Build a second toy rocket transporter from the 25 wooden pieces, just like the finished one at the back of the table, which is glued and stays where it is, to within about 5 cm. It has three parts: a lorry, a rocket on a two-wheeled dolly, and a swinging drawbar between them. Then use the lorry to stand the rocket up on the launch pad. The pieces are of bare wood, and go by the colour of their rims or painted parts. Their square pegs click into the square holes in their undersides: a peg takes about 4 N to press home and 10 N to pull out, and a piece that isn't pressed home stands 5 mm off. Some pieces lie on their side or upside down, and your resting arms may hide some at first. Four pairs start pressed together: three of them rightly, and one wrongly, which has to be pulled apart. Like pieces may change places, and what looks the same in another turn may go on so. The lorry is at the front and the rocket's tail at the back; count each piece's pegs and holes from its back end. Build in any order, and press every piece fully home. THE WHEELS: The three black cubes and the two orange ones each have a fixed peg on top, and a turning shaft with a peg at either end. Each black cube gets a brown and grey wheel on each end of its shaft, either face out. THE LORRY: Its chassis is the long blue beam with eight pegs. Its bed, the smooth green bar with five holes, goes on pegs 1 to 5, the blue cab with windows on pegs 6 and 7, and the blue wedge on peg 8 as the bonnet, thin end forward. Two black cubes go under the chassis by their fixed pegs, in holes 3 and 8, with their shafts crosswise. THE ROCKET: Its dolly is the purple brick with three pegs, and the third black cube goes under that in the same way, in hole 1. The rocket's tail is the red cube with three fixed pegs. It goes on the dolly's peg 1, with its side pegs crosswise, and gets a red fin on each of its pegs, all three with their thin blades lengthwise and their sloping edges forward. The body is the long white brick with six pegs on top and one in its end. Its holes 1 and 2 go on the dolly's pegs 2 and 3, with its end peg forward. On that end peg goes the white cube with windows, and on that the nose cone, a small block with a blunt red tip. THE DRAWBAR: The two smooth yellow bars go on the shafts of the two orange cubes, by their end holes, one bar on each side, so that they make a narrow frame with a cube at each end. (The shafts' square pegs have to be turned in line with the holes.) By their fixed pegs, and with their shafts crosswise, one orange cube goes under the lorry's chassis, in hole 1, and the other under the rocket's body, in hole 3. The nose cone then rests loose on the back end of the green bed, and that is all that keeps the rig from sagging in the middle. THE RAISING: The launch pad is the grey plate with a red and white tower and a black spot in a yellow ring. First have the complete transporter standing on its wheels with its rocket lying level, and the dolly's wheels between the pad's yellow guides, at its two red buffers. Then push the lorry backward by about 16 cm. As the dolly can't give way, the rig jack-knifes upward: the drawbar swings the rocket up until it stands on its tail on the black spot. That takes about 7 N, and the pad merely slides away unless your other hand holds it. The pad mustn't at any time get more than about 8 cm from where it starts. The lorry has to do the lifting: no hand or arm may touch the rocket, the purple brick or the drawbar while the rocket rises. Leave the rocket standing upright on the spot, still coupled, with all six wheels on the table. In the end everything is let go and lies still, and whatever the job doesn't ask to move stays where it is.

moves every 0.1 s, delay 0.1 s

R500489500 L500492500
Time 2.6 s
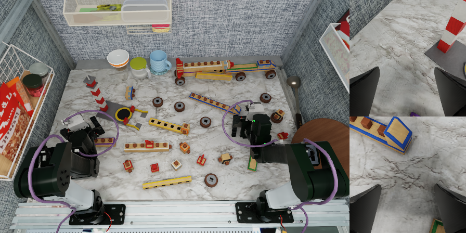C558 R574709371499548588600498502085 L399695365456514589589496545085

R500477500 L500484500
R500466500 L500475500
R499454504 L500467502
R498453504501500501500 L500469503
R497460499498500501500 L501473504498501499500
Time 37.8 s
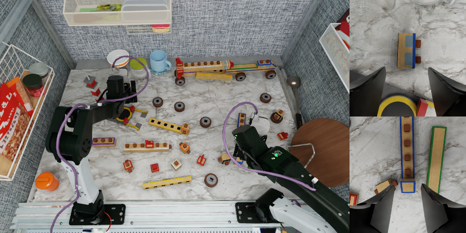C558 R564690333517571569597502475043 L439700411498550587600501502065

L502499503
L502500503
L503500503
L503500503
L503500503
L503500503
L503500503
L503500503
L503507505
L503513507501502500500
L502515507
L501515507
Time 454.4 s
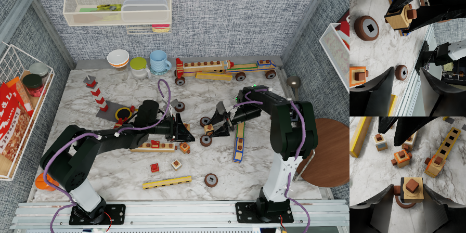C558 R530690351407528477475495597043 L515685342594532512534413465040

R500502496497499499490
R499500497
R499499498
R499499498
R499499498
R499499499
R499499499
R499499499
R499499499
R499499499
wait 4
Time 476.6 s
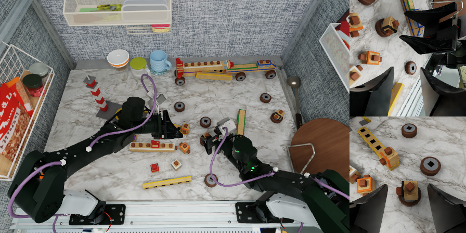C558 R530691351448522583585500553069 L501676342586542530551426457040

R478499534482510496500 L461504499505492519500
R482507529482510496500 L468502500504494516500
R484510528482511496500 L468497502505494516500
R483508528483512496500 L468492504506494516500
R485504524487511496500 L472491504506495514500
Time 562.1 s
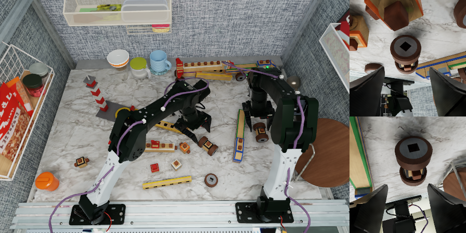C558 R586699358521597485598478497064 L525700350521597488569494572069

R460479493530512509490
R461481496529511510490
R469483504524509509492
R472485505522508510500
R475487506519508510500
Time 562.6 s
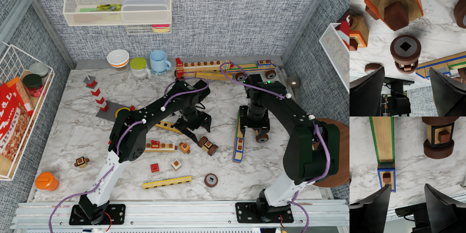C558 R574693349514599508598488484054 L525700350521597488569494572069

R476489502517507509500
R479492505515505508500
R484495510513504506500
R488500512511503505500
R490498512509502504500
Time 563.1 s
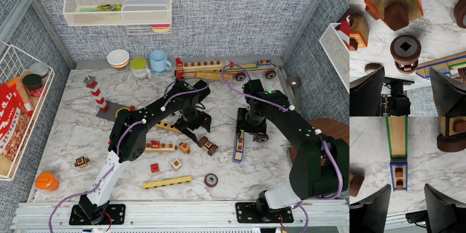C558 R569694347508598518597496478054 L525700350521597488569494572069

R491497513509502504500
R491496513508501504500
R492498513508501503500
R493499511507501503500
R493498511507501503500
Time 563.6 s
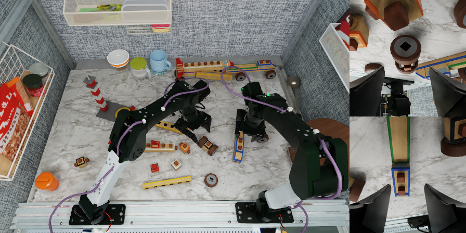C558 R569697347508598520597497477054 L525700350521597488569494572069

R493496511507501503500
R493493511506501503500
R493493511506501503500
R493492510506501503500
R493492510506501503500
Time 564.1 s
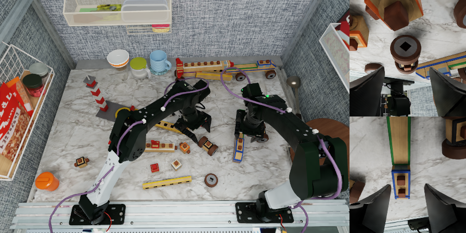C558 R568698347507598521597497477054 L525700350521597488569494572069

R493492510506501503500
R493492510506501503500
R493492510506501502500
R494492509505501502500
R495493507505501502500
R497493506504501501500
R497493506504501501500
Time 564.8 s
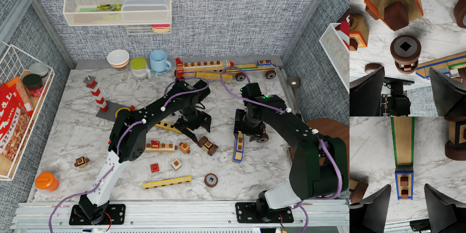C558 R567698348506597522597499477054 L525700350521597488569494572069

R498493506504500501500
R498493505504500501500
R498493505504500501500
R498493505503500501500
R498493505503500501500
R498493505503500501500
R498493505503500501500
R498493505503500501500
R498493505503500501500
R498493505503500501500
R499506506503500501500
R499518507503500501500
R499522507
R500529502
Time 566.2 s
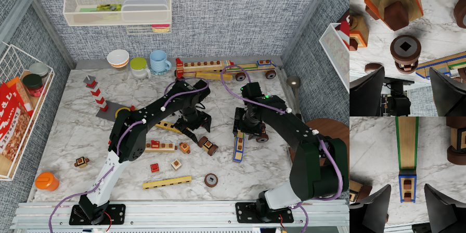C558 R567698351505596526597501477054 L525700350521597488569494572069

R501529501
R501530501
R501529499
R502523498
R502521498
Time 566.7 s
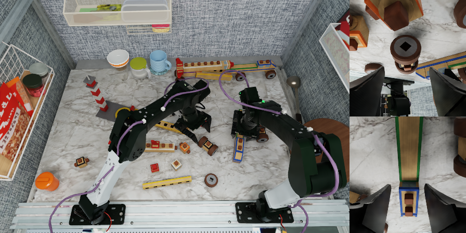C558 R566705352504596528597502477054 L525700350521597488569494572069

R502520497
R502522496497500499500
R503524495496500499500
R503523495496500499500
R503520495496500499500
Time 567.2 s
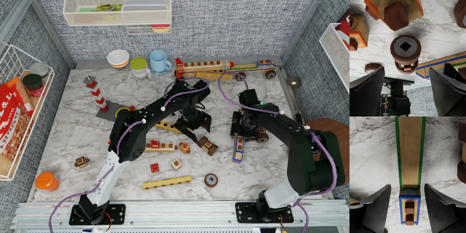C558 R566708353504596529597503477054 L525700350521597488569494572069

R503517495496500499500
R503514494497500499500
R503513493496500499500
R503513492496500499500
R503513492496500499500
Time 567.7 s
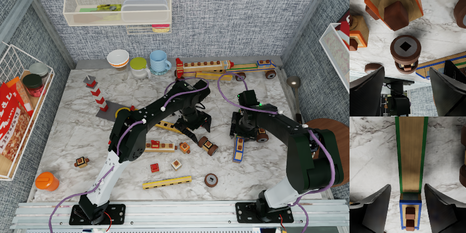C558 R566709354504595530597503477054 L525700350521597488569494572069

R503513492496500499500
R503513492496500499500
R503512492496500499500
R503512492496500499500
R503511493496500499500
R503510495496500499500
R503509495496500499500
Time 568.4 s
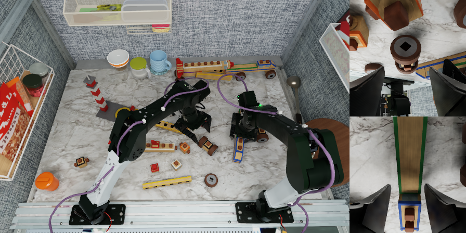C558 R566710353504596529597503477054 L525700350521597488569494572069

R503509495497500499500
R502508495497500499500
R502507496
R502507495
R503507495
R503507495
R502507495497500499500
R502507495
R502507495
R502507495
R503507495497500499500
R502507495
R502506496
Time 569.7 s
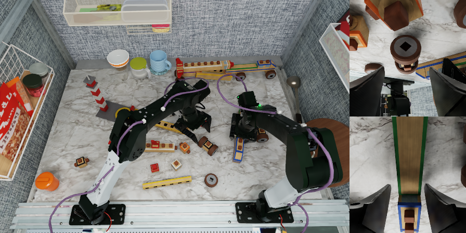C558 R566711353504596528597502477054 L525700350521597488569494572069

R502504497
R502504497
R502503497
R502503497499500499460
R502503497499500499460
R502503497499500499460
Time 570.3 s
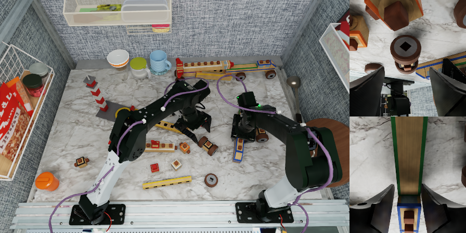C558 R566711352505596527597502477037 L525700350521597488569494572069

R502503497499500500469
R501503497499500500469
R502503497499500500469
R501503497 L501500496506505501500
R501503497 L503500494512510502500
R501503497 L503499491517515503500
R501503497 L506493490522519502500
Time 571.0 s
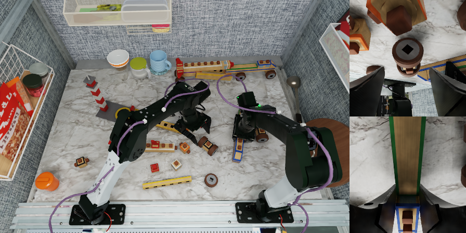C558 R566711352505596527597502477032 L524702349518598488571495570069

R502503497 L509483493527520500500
R501503497 L509478498529520498500
R501503497 L509478502530520498500
R501503497 L509482503530519499500
R501503498 L509485503530519500500
